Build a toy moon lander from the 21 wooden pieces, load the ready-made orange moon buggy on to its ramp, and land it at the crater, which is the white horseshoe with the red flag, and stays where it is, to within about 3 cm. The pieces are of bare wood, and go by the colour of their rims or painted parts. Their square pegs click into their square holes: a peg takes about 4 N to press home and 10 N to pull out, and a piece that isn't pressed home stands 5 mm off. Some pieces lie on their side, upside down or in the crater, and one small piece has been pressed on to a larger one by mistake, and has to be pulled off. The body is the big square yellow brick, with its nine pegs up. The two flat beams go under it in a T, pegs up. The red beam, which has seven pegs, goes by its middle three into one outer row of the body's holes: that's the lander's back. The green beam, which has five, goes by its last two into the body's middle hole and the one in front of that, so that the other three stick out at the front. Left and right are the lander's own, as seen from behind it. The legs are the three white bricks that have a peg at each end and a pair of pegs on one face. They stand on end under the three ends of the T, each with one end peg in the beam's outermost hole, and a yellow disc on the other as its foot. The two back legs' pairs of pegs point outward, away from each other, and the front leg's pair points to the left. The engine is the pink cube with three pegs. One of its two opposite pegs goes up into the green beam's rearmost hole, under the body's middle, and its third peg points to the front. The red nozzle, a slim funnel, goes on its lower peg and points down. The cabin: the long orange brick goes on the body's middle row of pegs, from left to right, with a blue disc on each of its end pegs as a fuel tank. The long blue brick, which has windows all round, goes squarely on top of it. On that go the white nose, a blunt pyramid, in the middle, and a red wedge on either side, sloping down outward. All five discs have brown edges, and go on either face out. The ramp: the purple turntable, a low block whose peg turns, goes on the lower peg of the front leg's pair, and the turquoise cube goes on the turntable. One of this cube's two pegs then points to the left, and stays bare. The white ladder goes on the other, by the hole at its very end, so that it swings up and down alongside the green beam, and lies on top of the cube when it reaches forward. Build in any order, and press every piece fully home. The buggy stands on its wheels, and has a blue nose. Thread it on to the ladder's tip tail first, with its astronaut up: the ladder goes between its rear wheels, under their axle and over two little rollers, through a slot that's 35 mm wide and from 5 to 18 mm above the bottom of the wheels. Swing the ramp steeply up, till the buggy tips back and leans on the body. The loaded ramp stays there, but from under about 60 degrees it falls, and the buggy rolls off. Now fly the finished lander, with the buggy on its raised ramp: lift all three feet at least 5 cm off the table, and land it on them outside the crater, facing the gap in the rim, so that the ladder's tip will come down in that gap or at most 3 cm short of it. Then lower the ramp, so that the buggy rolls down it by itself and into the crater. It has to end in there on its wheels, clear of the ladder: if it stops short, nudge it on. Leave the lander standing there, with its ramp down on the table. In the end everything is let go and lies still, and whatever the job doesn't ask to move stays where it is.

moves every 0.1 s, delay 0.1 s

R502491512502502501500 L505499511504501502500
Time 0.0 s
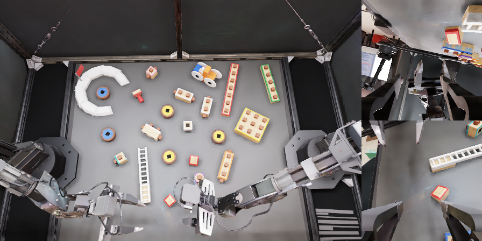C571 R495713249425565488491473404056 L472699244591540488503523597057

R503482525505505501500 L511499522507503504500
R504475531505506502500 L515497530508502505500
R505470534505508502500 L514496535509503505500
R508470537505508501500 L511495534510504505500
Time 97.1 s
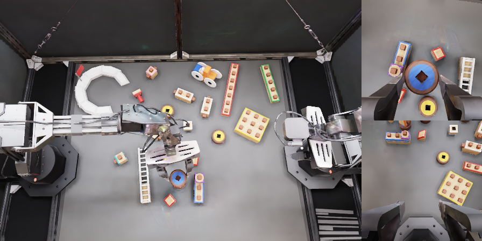C571 R569677292457590496504497400050 L495697273512589456403501476051

L496512511503499505490
L494511510504499503490
L492509508503499499490
L493512509503499501490
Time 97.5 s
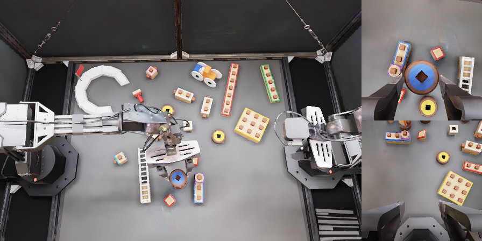C571 R569677292457590496504497400050 L495697273511589456403501477051

L497514510502499504490
L498509507500499504490
L499504505500498502490
L498504505
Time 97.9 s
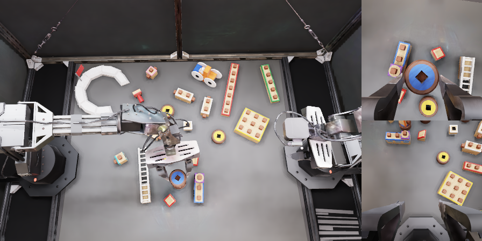C571 R569677292457590496504497400050 L495698273512589456403502477051

L499504505499498501490
L498504504499498502490
L498505505499498502490
L498504505
L498505505
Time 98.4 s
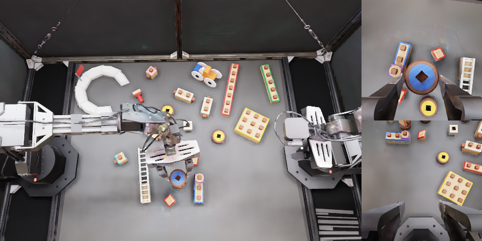C571 R569677292457590496504497400050 L495697273512589455403501477051

L498505504
L497505504
L498505504
L498505504
L498505504
L498505505
L498505504
L497506504
L497506505
L498505504
L497505505
L498505504
L500503504
L501500503499499501490
L501501503
L500504504498499502490
L495511508501500503490
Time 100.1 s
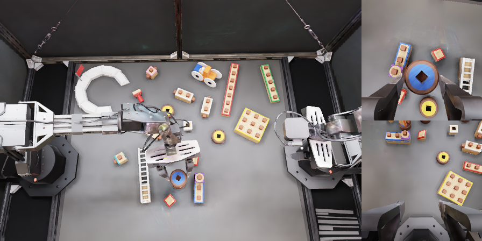C571 R569677292457590496504497400050 L495697273512588455403501477051

L491516512504500505490
L492516512507501504490
L494514510508501504490
L492518513505500504490
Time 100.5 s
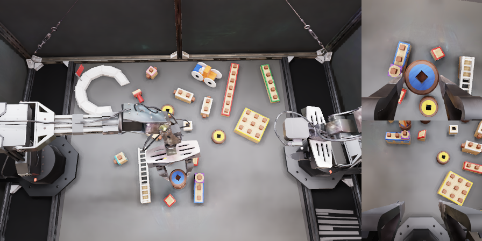C571 R569677292457590496504497400050 L495697273511589456402501478051

L490521516501500505490
L492517515501500506490
L494516514503499507490
L493514512504499504490
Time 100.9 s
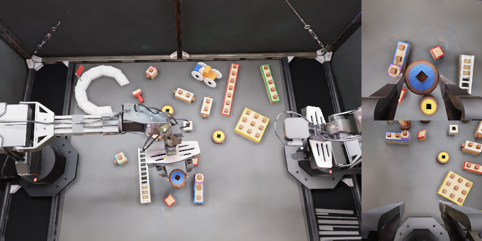C571 R569677292457590496504497400050 L495698273510590457402501480051

L491512511504499500490
L493515511503499502490
L496515512503499504490
L498511509501498504490
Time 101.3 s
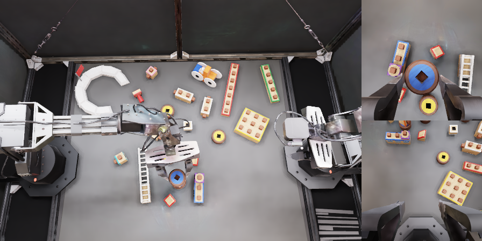C571 R569677292457590496504497400050 L495698273510590457402502479051

L499506505500498502490
L499503505499497501490
L498503502498498501490
L499504503
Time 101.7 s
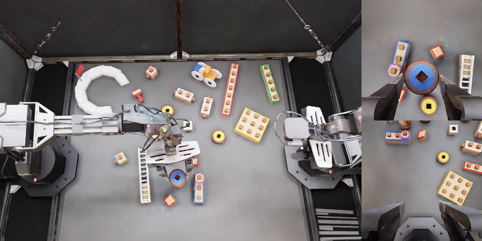C571 R569677292457590496504497400050 L495697273510590457402501479051

L498504504
L498505505
L497505505
L497505505
L497505505
L497506505
L497505504
L497505505
L497505504
L497505505
L497506505
L497506505
L498504504
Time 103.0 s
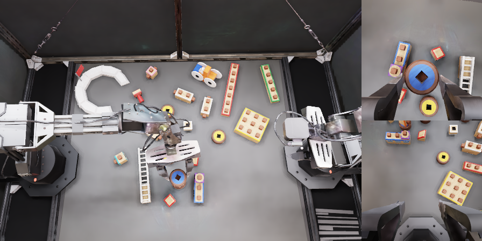C571 R569677292457590496504497400050 L495697273511589456402501478051

L498504502
L498504503
L498504503
L498503503
L498504504
L498504503
L498504504
L498504503
L498504503
L498504502
L498502502
L499502503
L498502502
L499502502
L499503502
L499503502
L499502502
L499502501
L498503501
L499502502
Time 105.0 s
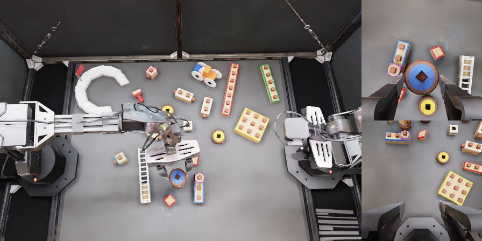C571 R569677292457590496504497400050 L495698274510589456403500478051

hold
hold
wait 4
L500485500
L501469501501499498490
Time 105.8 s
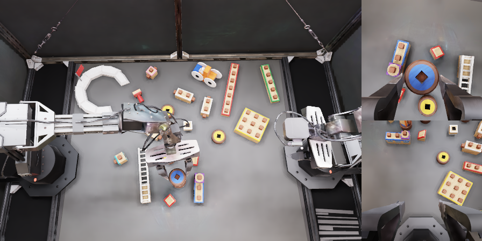C571 R569677292457590496504497400050 L494698274510589456403500478051

L503452501501499497490
L506438497500500494490
L510438498500501491490
L512445500501502488490
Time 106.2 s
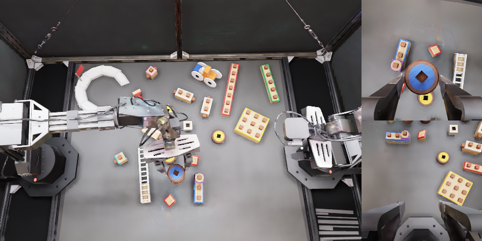C571 R569677292457590496504497400050 L494688276509590457403499477051

L518456501502503484490
L521463502503504481490
L523473501504505479490
L524478502504505478490
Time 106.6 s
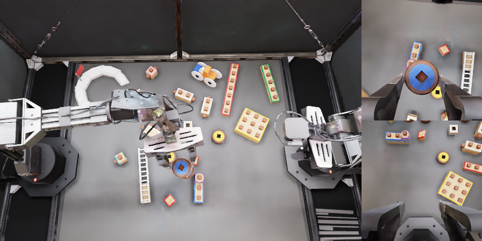C571 R569677292457590496504497400050 L498679278518590460403510479051

L524479503505506477490
L524479505506505477490
L524476506507505476490
L524477507508505477490
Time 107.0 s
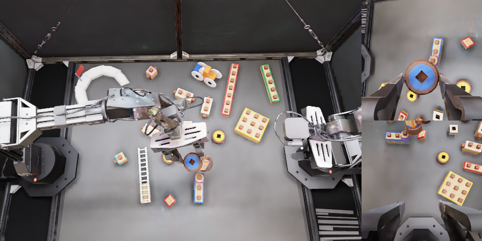C571 R569677292457590496504497400050 L507676282539586466408537488051

L522474507509505477490
L522474507510504478490
L521471508511504478490
L519471509511504478490
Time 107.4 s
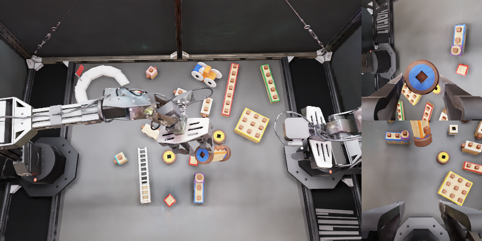C571 R569677292457590496504497400050 L514673287556579474418557498051

L518469511512503478490
L517467512513502478490
L515466511513502479490
L514465511514502479490
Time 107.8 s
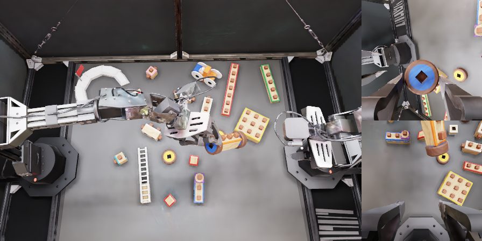C571 R569677292457590496504497400050 L520668293571569483432573511051

L512465513515502480490
L511464512515501480490
L510462514515500480490
L509461514515500480490
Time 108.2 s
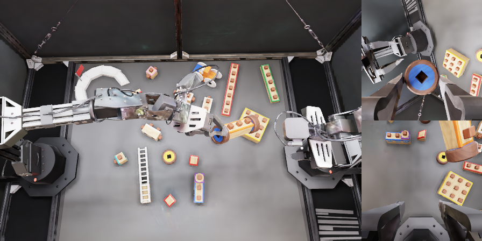C571 R569677292457590496504497400050 L524662299583556494447581526051

L507461514516499481490
L504460515516498482490
L503459513517498482490
L502459513518498482490
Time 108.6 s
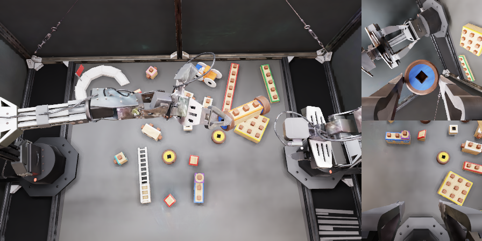C571 R569677292457590496504497400050 L526654306591541505461582541051

L501459513517497483490
L500458513516496483490
L507464507515497484490
L514468503514497484490
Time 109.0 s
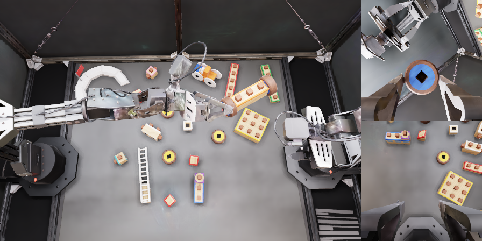C571 R569677292457590496504497400050 L527646312596525515471578556051

L525480498510496486490
L533486494505494487490
L537494490500493488490
L537502488497493490490
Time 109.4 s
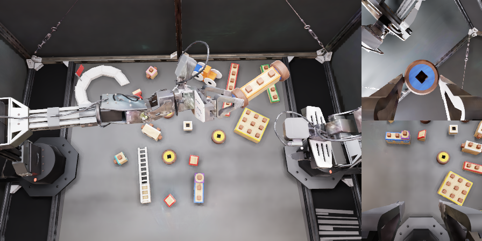C571 R569677292457590496504497400050 L535645316596511525475573564051

L531501489497494492490
L527507489497493495490
L526509490498492495490
L525513489497492496490
